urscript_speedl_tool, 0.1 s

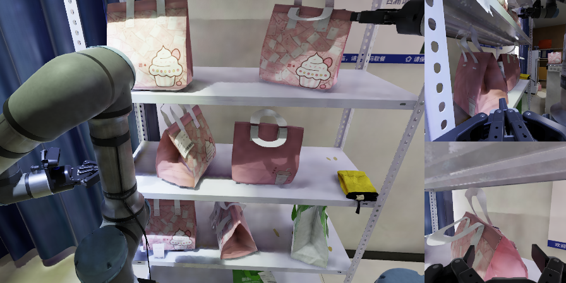R 415 13 770, -44 0 90, 90 0 44, 88. L -318 443 661, 91 0 41, 41 0 -91, 0. Camera 966, 0 47 89, 100 0 0

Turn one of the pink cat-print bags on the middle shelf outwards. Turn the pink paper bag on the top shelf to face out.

speedl(in_tool([0.000, -0.010, 0.060, 0.13, 0.00, 0.00]), a=5) # right
rq_move(0) # right
speedl(in_tool([0.007, 0.025, 0.052, -0.05, 0.00, 0.00]), a=5) # left
rq_move(255) # left
